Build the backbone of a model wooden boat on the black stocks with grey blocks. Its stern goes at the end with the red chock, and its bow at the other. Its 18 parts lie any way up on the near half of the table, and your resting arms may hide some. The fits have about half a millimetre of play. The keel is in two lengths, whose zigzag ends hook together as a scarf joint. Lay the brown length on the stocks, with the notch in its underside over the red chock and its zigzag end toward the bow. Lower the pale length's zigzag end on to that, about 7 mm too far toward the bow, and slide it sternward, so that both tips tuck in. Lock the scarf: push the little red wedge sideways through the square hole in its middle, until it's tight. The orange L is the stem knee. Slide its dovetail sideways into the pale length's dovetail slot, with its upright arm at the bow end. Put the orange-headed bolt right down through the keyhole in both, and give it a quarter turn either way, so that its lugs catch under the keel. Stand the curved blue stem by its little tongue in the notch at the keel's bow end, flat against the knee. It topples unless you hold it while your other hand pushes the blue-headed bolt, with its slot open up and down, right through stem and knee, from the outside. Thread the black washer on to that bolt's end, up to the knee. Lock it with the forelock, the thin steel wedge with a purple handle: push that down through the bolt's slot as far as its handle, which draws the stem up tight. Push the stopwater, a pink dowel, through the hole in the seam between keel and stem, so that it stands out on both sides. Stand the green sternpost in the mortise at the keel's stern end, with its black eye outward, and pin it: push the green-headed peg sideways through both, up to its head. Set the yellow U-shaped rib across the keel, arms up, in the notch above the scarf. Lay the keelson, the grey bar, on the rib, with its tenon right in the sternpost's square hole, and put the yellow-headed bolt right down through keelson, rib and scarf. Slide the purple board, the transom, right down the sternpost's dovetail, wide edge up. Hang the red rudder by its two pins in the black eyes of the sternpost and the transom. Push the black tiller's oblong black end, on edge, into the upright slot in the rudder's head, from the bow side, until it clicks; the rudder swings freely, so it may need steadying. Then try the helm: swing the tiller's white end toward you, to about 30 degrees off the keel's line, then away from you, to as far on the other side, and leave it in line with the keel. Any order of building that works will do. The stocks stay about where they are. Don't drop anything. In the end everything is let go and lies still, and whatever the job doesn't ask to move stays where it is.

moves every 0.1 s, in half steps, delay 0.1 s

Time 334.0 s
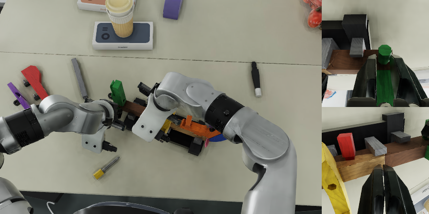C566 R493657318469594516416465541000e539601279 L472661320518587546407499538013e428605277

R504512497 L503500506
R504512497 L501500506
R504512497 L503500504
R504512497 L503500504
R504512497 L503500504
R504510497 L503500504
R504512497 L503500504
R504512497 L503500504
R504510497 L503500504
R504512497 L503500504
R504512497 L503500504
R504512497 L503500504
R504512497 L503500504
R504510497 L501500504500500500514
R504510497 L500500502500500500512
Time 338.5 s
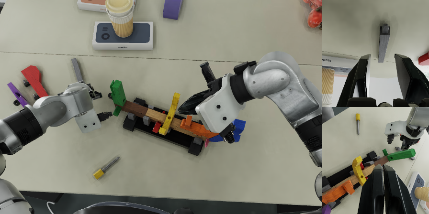C566 R509619302423563493449444565000e564595264 L448662334479581555407500464027e428608276

R502488498 L494506501
R498492500 L494504497
R498492500 L494504497
R498492502 L494504497
R500494502 L495504497
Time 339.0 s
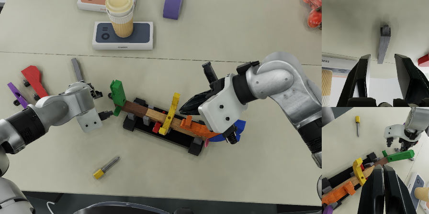C566 R509618301422562493449444566000e564595263 L448662334478580555407500463027e428609277

L495502497
L496502499
hold
hold
hold
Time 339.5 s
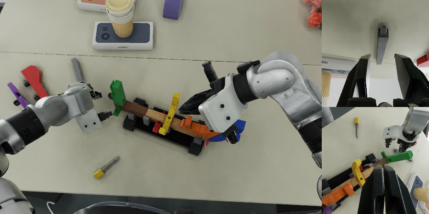C566 R509617301422562493450444566000e564595263 L447662334478581555407500463027e429609277

hold
L499512504
L497522508
L499520508
L499518508
L499518508
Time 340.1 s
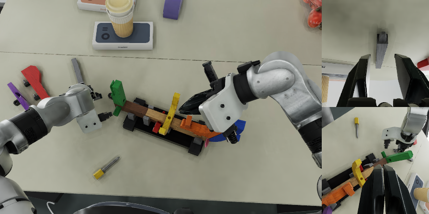C566 R509617301421562493450444566000e564595263 L446666335477581554407499463027e429610277

L501520508
L501514506
L501512506
L501512508
L501514508
